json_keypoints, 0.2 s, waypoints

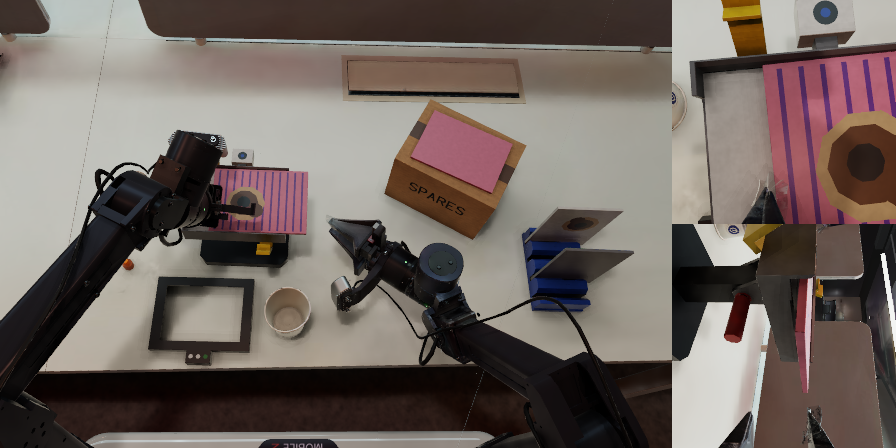R 359 -65 157, 60 79 -12, 9 8 99, 27. L 394 135 175, 47 -7 -88, -13 -99 1, 0. Camera 8 -11 957, 41 -6 -91, -2 -100 6
{"right": {"points": [286.6, -159.8, 170.6, 356.4, -66.5, 133.5, 360.7, -63.0, 180.1]}, "left": {"points": [338.3, 143.6, 281.3, 392.8, 125.5, 175.5, 395.5, 145.4, 175.4]}}

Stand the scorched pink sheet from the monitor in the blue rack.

{"right": {"points": [288.7, -153.4, 168.6, 355.8, -55.5, 138.8, 357.6, -53.9, 186.8]}, "left": {"points": [338.1, 143.8, 281.4, 392.7, 125.9, 175.6, 395.2, 145.7, 175.4]}}
